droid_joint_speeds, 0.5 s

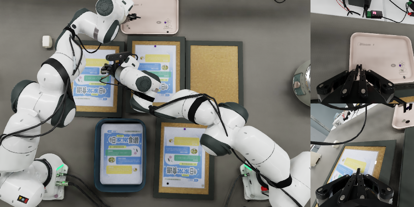R joints 50 78 6 -52 -21 175 58, 518 247 28, 39 59 -70, 31 -81 -50, 0. L joints -26 64 0 -61 0 143 -28, 762 139 39, 29 -14 -95, 1 -99 15, 9. Camera 209 -1 1267, 9 0 -100, 0 -100 0

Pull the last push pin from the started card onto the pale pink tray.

[0.00, 0.00, 0.00, 0.00, 0.00, 0.00, 0.00, 1.00, -0.01, 0.07, 0.01, 0.04, 0.01, 0.03, -0.01, 1.00]
